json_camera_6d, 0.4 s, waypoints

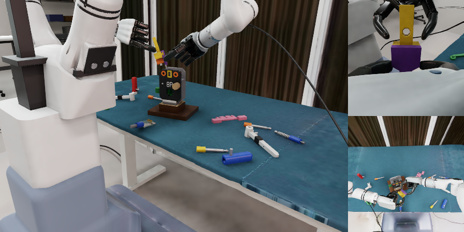R -28 -195 905, -95 30 2, -6 -24 97, 39, tips -11 95 124, -26 125 149, -24 69 86, -40 74 73, -55 78 62. L -68 -222 896, 85 50 15, 4 22 -97, 48, tips -11 89 128, 3 132 152, 10 72 83, 28 75 80, 45 79 71. Camera 377, 0 -94 -35
{"right": {"position": [-0.028, -0.195, 0.905], "rotation": [-0.295, -0.924, -0.242, -0.057, -0.236, 0.970], "gripper": 0.039, "thumb": [-0.011, 0.095, 0.124], "index": [-0.026, 0.125, 0.149], "middle": [-0.024, 0.069, 0.086], "ring": [-0.040, 0.074, 0.073], "little": [-0.055, 0.078, 0.062]}, "left": {"position": [-0.068, -0.222, 0.896], "rotation": [0.517, -0.839, -0.168, 0.042, 0.221, -0.974], "gripper": 0.048, "thumb": [-0.011, 0.089, 0.128], "index": [0.003, 0.132, 0.152], "middle": [0.010, 0.072, 0.083], "ring": [0.028, 0.075, 0.080], "little": [0.045, 0.079, 0.071]}}

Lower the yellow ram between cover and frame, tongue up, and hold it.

{"right": {"position": [-0.028, -0.195, 0.905], "rotation": [-0.296, -0.924, -0.242, -0.058, -0.235, 0.970], "gripper": 0.000, "thumb": [-0.011, 0.095, 0.124], "index": [-0.026, 0.125, 0.149], "middle": [-0.024, 0.069, 0.086], "ring": [-0.040, 0.074, 0.073], "little": [-0.055, 0.078, 0.062]}, "left": {"position": [-0.068, -0.244, 0.892], "rotation": [0.776, -0.622, -0.107, 0.046, 0.225, -0.973], "gripper": 0.048, "thumb": [-0.011, 0.089, 0.128], "index": [0.003, 0.131, 0.152], "middle": [0.010, 0.072, 0.083], "ring": [0.028, 0.075, 0.080], "little": [0.045, 0.079, 0.071]}}
